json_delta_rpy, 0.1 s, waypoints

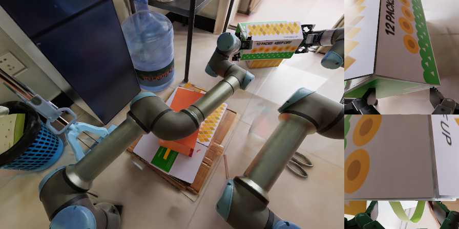R 971 -641 188, 73 42 -54, 56 7 82, 86. L 892 -332 185, 66 -49 -57, -66 0 -75, 85. Camera 65 -7 761, 53 7 -85, 6 -100 -4

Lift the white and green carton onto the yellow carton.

{"right": {"position": {"x": 2.0, "y": 3.9, "z": 3.5}, "rotation": {"roll": 0.0, "pitch": -0.3, "yaw": 0.4}, "grip": 0.98}, "left": {"position": {"x": -2.1, "y": -3.8, "z": 2.9}, "rotation": {"roll": -0.2, "pitch": -0.2, "yaw": -0.4}, "grip": 0.98}}
